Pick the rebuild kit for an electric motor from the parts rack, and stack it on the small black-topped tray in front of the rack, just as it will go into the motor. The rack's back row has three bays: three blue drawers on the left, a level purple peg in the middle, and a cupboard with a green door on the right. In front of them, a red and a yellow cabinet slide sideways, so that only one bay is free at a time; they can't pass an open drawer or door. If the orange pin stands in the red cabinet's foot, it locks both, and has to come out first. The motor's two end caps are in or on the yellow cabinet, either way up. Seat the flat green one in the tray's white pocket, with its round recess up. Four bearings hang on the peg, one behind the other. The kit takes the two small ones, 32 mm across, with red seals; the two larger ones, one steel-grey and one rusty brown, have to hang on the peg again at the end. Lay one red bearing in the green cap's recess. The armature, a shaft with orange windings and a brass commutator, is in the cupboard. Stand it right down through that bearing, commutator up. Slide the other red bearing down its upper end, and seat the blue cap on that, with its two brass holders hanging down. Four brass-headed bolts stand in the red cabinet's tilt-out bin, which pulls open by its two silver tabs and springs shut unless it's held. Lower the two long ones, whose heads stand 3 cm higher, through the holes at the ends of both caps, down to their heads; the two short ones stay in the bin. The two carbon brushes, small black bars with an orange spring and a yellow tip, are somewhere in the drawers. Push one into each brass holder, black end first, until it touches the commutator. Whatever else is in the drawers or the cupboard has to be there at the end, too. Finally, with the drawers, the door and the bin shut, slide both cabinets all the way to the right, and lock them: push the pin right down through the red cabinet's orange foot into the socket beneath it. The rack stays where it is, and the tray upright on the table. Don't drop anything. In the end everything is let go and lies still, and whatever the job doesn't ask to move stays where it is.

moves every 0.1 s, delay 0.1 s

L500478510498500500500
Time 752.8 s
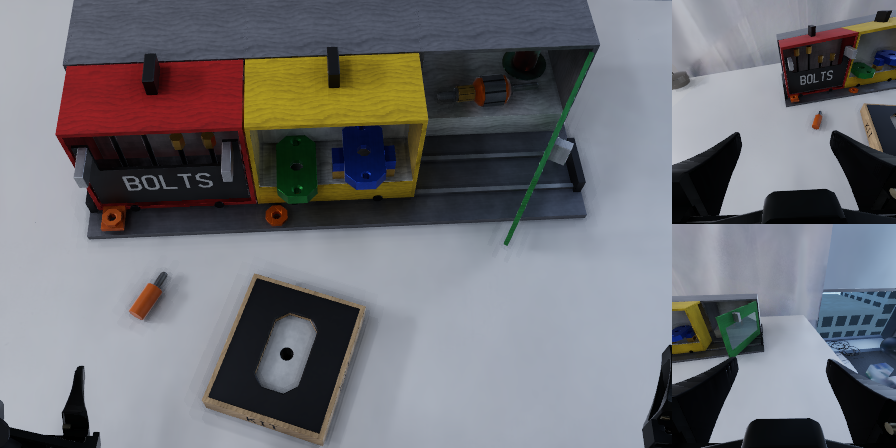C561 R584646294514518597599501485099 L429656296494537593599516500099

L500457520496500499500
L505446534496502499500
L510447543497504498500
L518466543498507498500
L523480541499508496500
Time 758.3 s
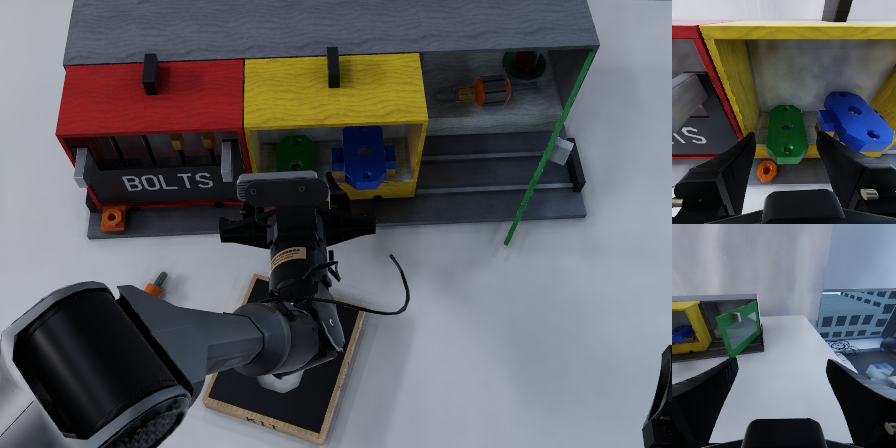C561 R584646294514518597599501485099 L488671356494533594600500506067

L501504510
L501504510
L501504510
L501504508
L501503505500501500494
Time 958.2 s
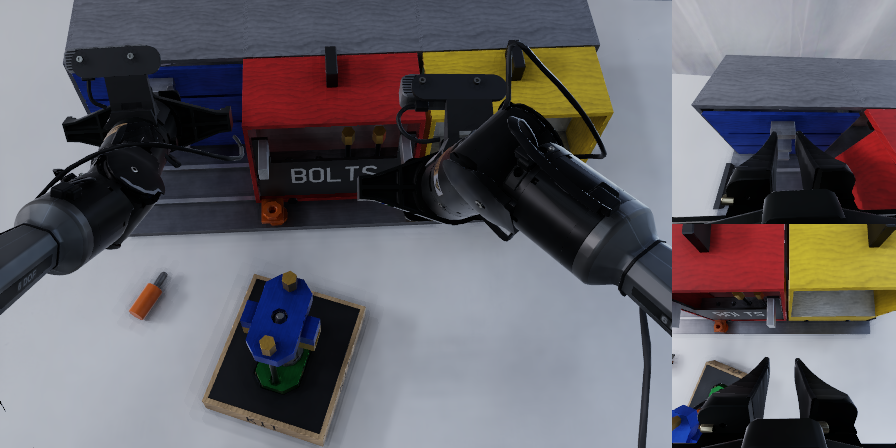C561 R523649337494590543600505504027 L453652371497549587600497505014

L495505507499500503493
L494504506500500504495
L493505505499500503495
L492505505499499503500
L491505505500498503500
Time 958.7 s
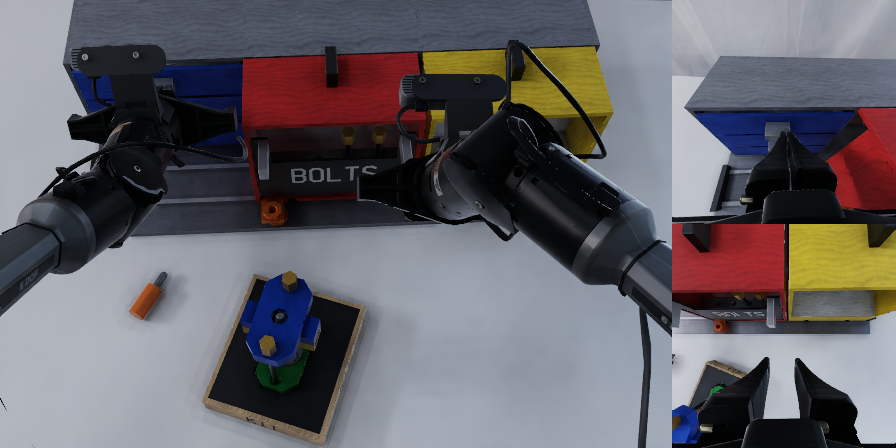C561 R523649337494590543600505504027 L454652371498549587600498503000

L491505505500498503500
L491505505
L492505492500498502505
L493504480
L494506467
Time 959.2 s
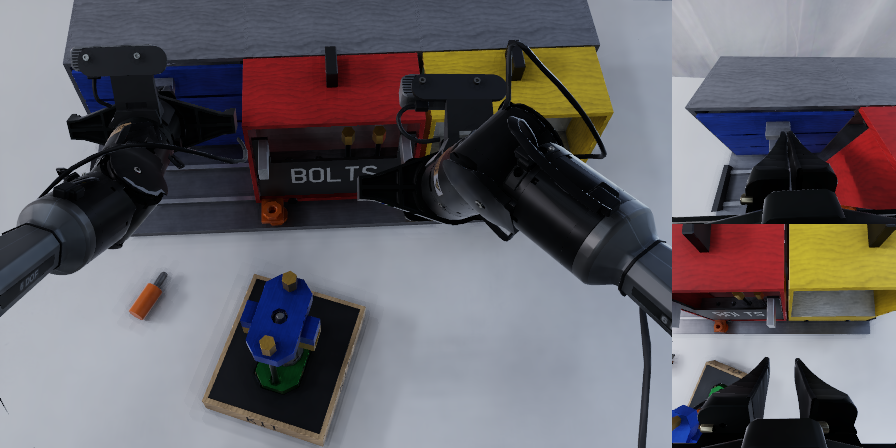C561 R523649337494590543600505504027 L453654370496550586600500504000

L497500463
L499496468
L498495474
L498496478
L497497482
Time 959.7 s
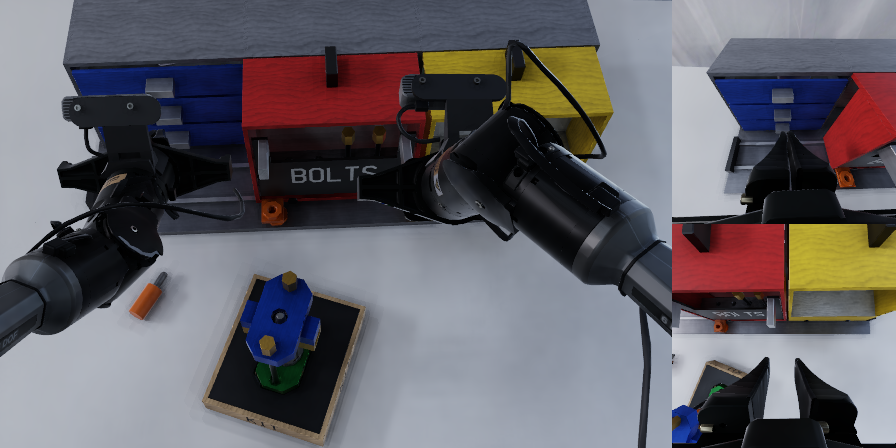C561 R523649337494590543600505504027 L453655357496551586600500504000

L497497484
L496497487
L496497488
L496498489
L496498489
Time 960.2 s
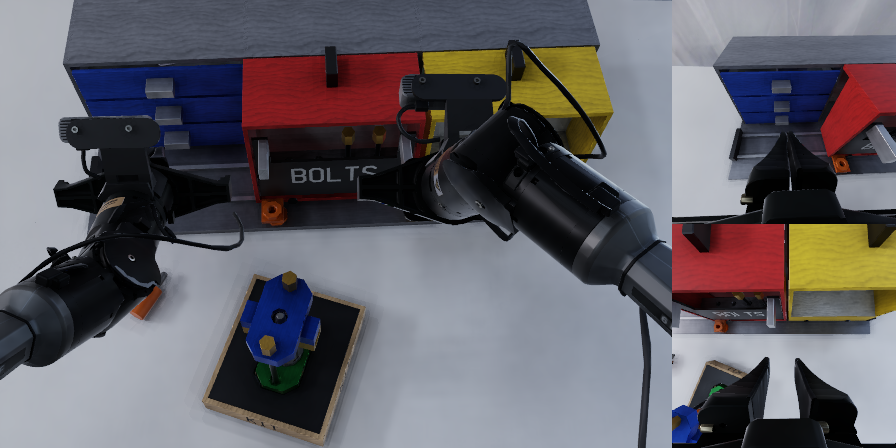C561 R523649337494590543600505504027 L453654352497550587600501503000

L496498489
L496498492
L496498495
L496498497
L496497498
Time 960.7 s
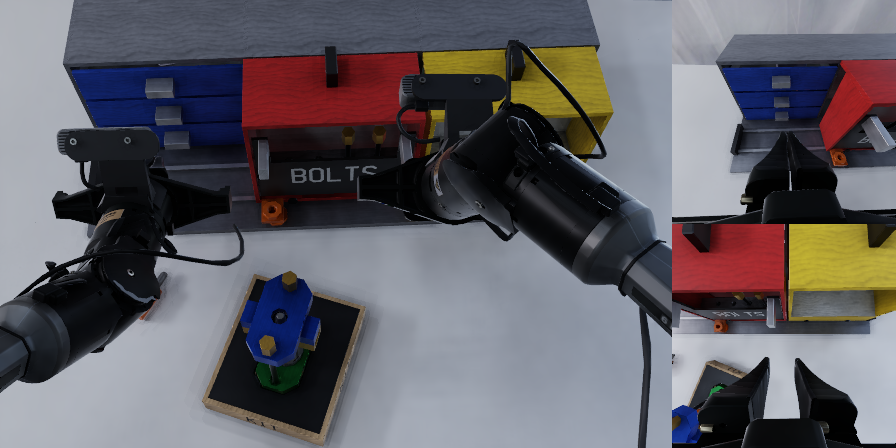C561 R523649337494590543600505504027 L454655350496550587600501504000

L496497498
L496498498
L497499499
hold
hold
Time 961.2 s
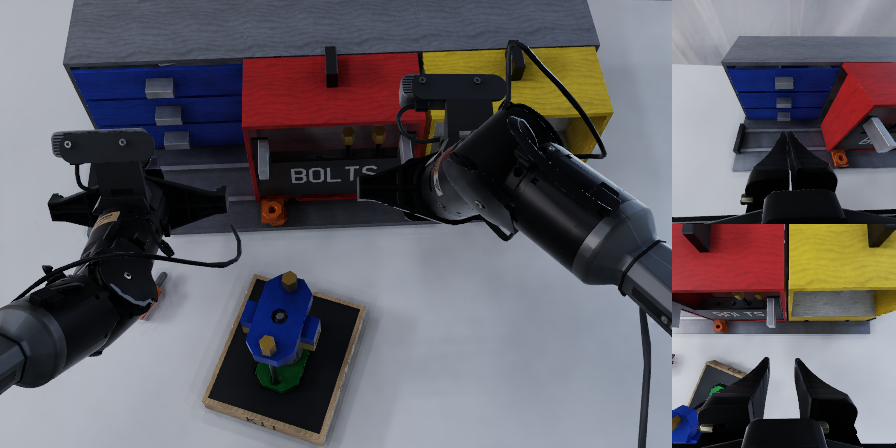C561 R523649337494590543600505504027 L453654349495549587600500505000

hold
L514500507499504500500
L527500514499508500500
L535500518499510501500
L541503519498512501500
L544504520498513501500
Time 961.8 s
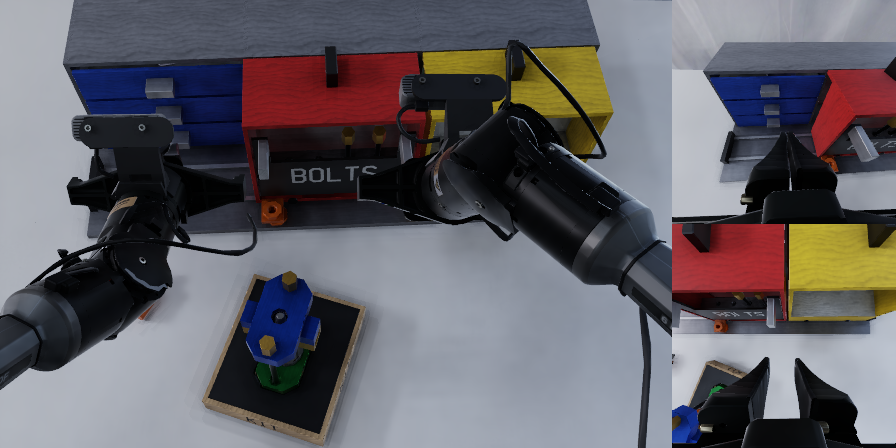C561 R523649337494590543600505504027 L461652354502549587600500498000

L539504517499512501500
L533504511499508501500
L527504506499505501500
L525504504499503501500
L523505503
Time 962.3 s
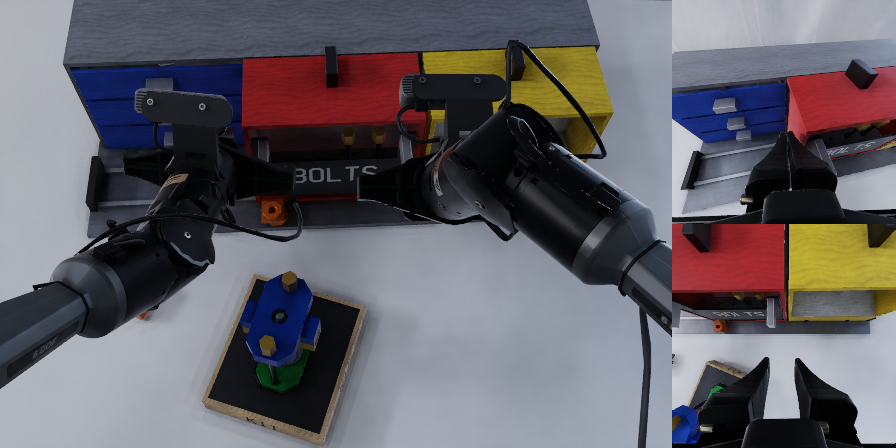C561 R523649337494590543600505504027 L474652358511549587599500488000

L515504503
L511504502
L498503501
L487502501
L476502504499501500514
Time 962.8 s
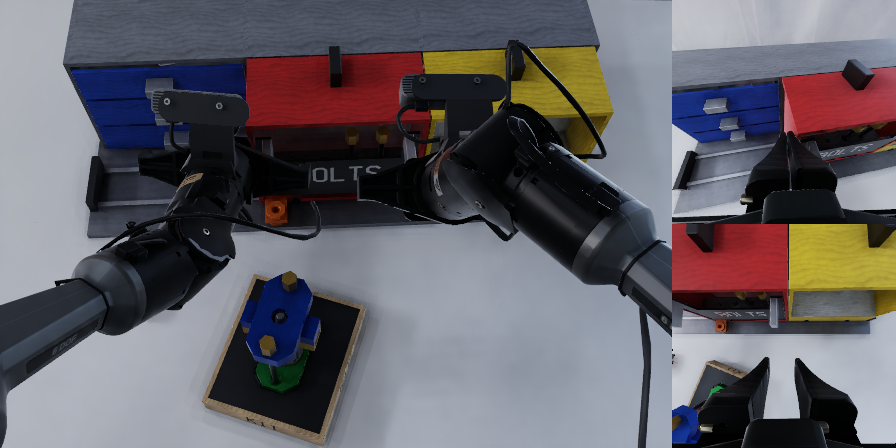C561 R523649337494590543600505504027 L474653358509549587599501489000

L467499507499497500510
L466496511499494500523
L469496512499494500517
L474497512499494500508
L485497509499497499500
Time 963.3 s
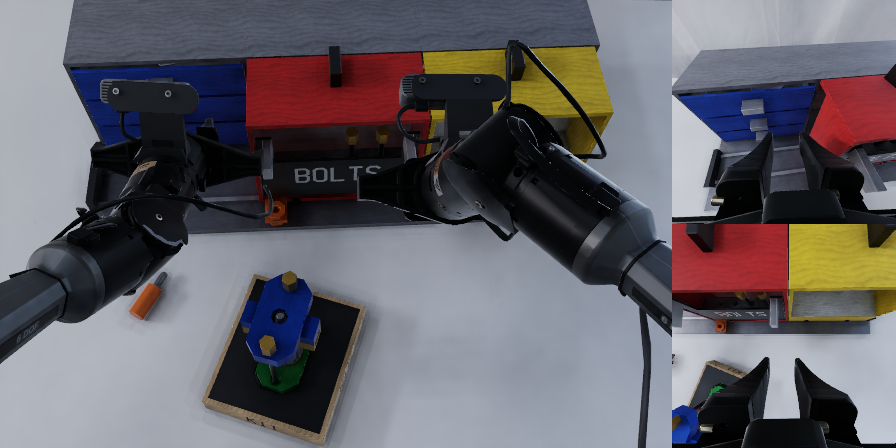C561 R523649337494590543600505504027 L460652362502550587600502497028

L489496508500497499518
L490498508499498499518
L489498508499497499509
L490499508
L492500507499498500500
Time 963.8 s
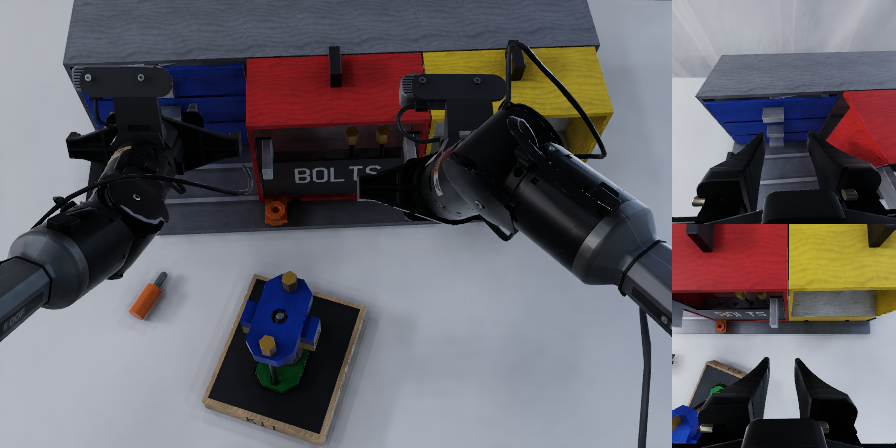C561 R523649337494590543600505504027 L455650364498549587600501502046

L493501506
L494501506499499500500
L493502507499498499500
L496502506
L498504505
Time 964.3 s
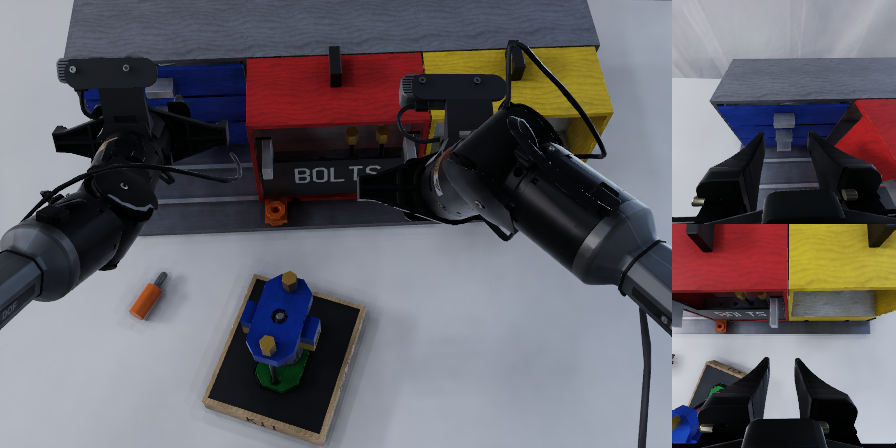C561 R523649337494590543600505504027 L452649366495549587600501505046

L500505504
L501505503
L501504503
L501504503
L501504502
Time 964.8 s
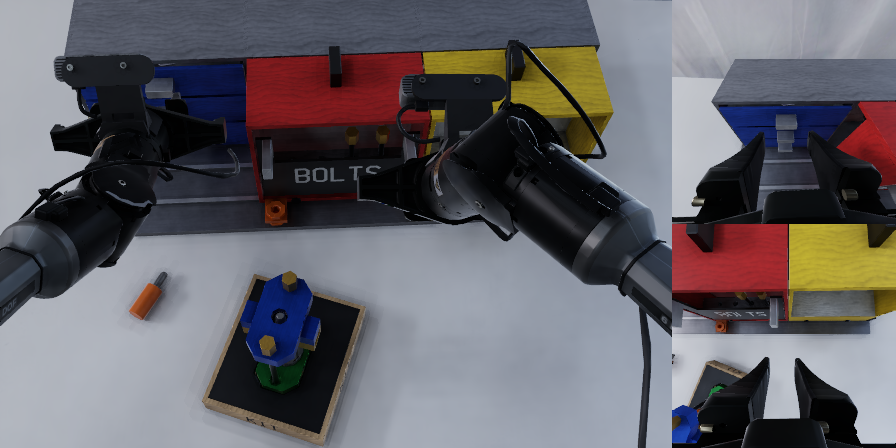C561 R523649337494590543600505504027 L452649366495549587600500505046

L501503501
hold
hold
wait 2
L499503508
L499507516
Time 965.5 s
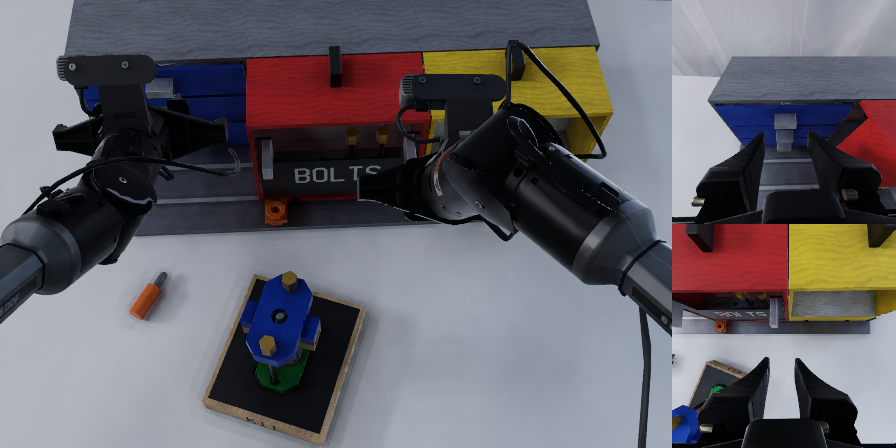C561 R523649337494590543600505504027 L452650367496550586600500505046

L499510522
L499511523501501501500
L500507515
L500502507
L501499502
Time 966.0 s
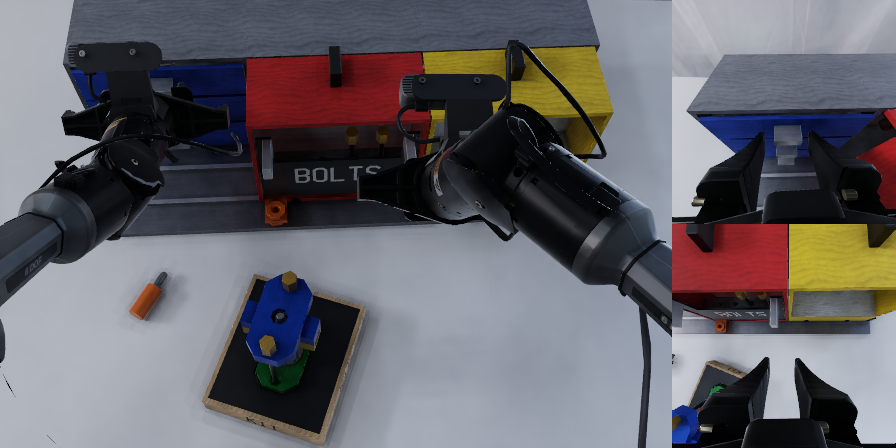C561 R523649337494590543600505504027 L451655374495550586600501505046

L501498501
L500498500501500500495
L500499500501500500495
L500499500500500500490
L500499500500500500490
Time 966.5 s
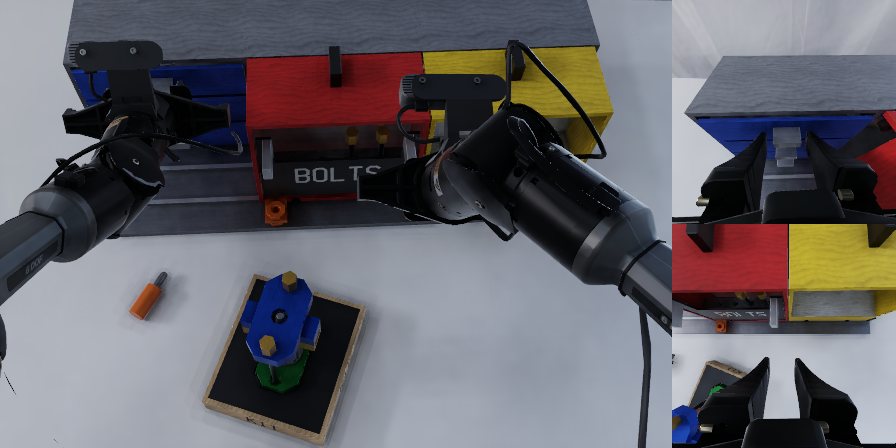C561 R523649337494590543600505504027 L451654375496550587600501504038

L500500500500500500490
L500500500500500500490
L500499500500500500490
L500500500500500500495
L500500500500500500495
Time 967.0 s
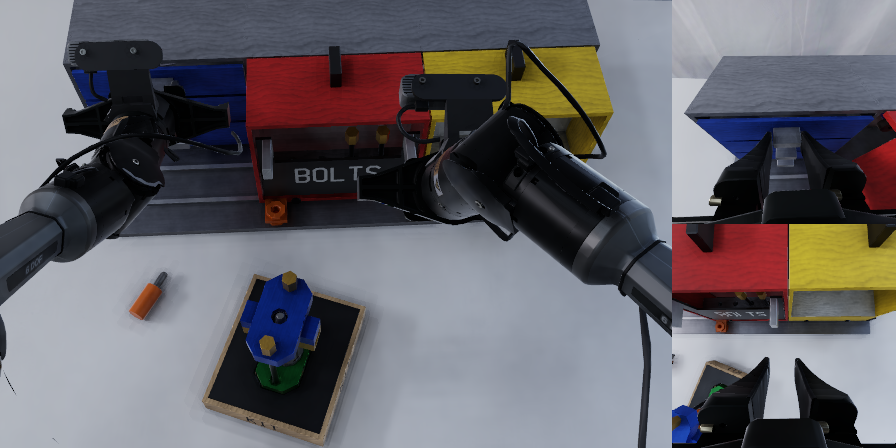C561 R523649337494590543600505504027 L451654375496550587600501504030

L501499487500500500495
L502499475501500500505
L502500463
L502500461
L502500466
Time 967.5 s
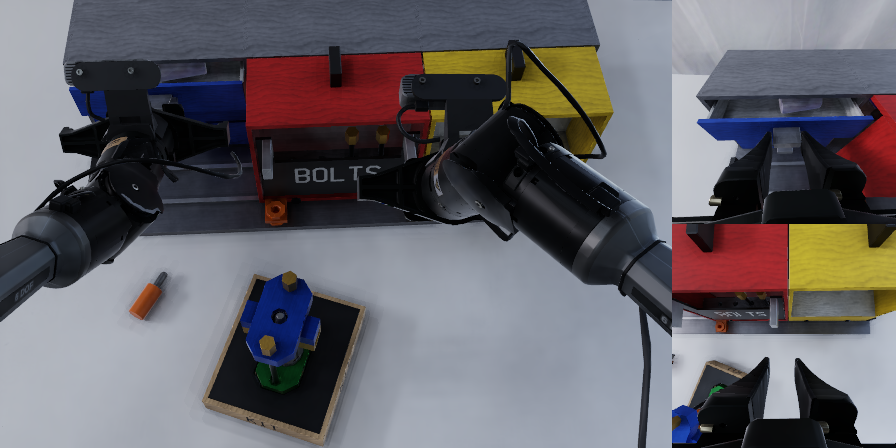C561 R523649337494590543600505504027 L452654365496549587600501504030

L501500472
L501500476
L500500479
L500499482500500500500
L500500485
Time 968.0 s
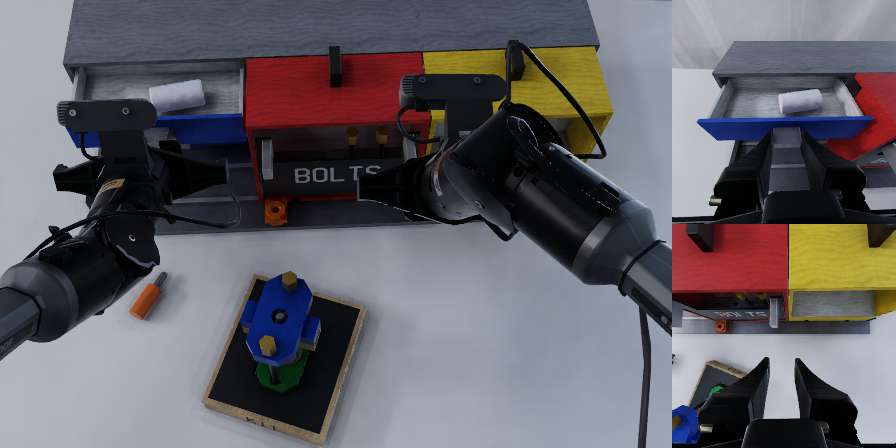C561 R523649337494590543600505504027 L452654357496549587600500504030

L500500487
L500499487
L500499487
L500500487
L499499490
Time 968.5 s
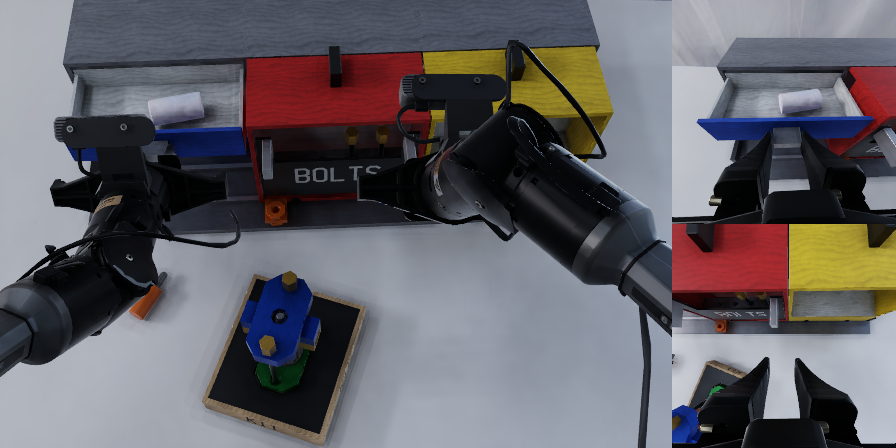C561 R523649337494590543600505504027 L452654353496549587600500505030

L499499493
L499499495
L500499496
L500499496
L499499496
L499499497
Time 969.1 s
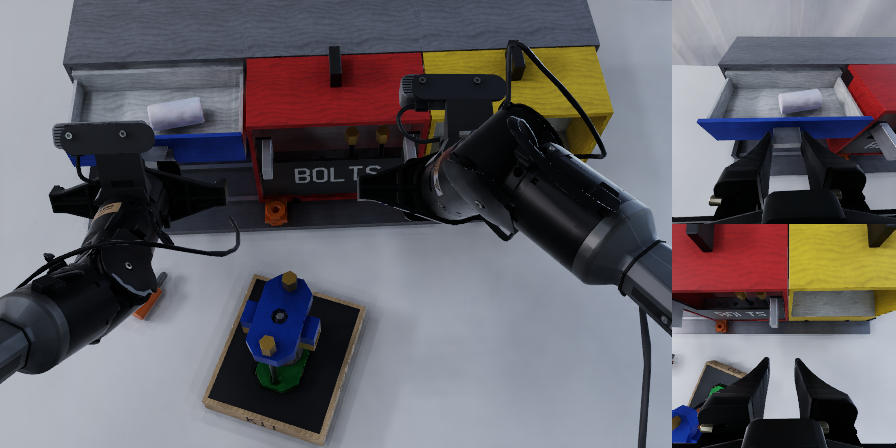C561 R523649337494590543600505504027 L452654351496549587600500504030

L500499498
hold
hold
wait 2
L499500515
L498500530
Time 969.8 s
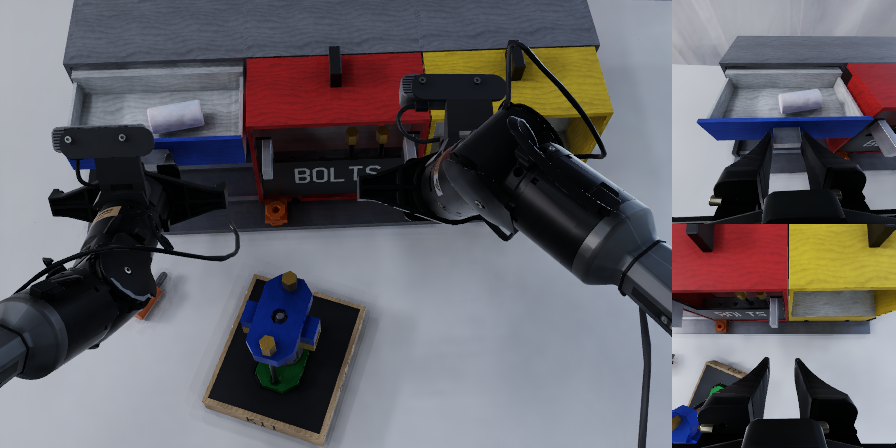C561 R523649337494590543600505504027 L453654351496549587600500504030

L498499532
L497499537
L497499541
L497499543
L497499542
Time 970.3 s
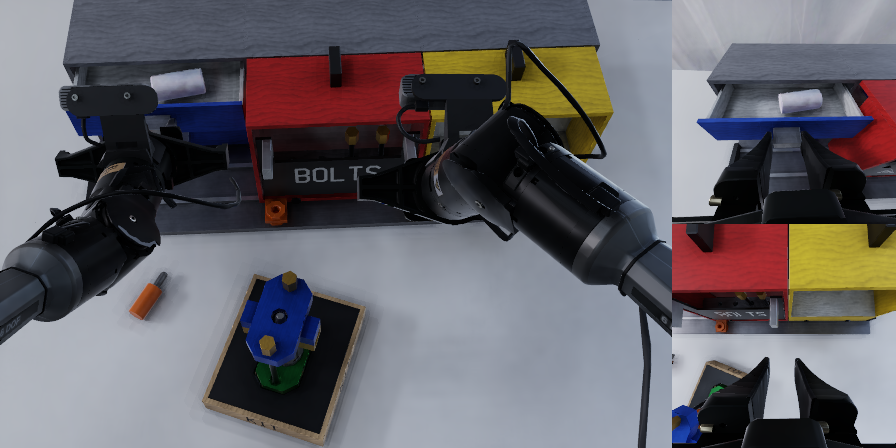C561 R523649337494590543600505504027 L452654365496550587600500505030

L498499531
L498500521
L499500515
L499500514
L499500511
